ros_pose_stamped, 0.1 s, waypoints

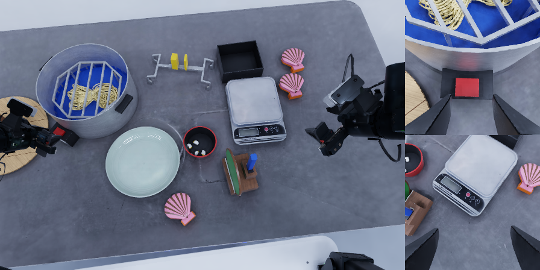R 308 -288 210, 45 34 -82, 60 -80 0, 70. L 404 358 77, 44 -32 -84, -55 -84 3, 38. Camera 60 -22 763, 40 -2 -92, -10 -100 -2
right_pose: {position: {x: 0.3076, y: -0.2879, z: 0.2100}, orientation: {x: -0.907, y: -0.300, z: -0.282, w: 0.093}}
right_gripper: {position: 0.0705}
left_pose: {position: {x: 0.4036, y: 0.3582, z: 0.0768}, orientation: {x: 0.921, y: -0.270, z: 0.265, w: 0.094}}
left_gripper: {position: 0.0380}

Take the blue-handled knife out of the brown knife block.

right_pose: {position: {x: 0.3079, y: -0.2875, z: 0.2103}, orientation: {x: -0.906, y: -0.301, z: -0.282, w: 0.094}}
right_gripper: {position: 0.0721}
left_pose: {position: {x: 0.3577, y: 0.2067, z: 0.1300}, orientation: {x: 0.972, y: 0.051, z: 0.125, w: 0.191}}
left_gripper: {position: 0.0400}
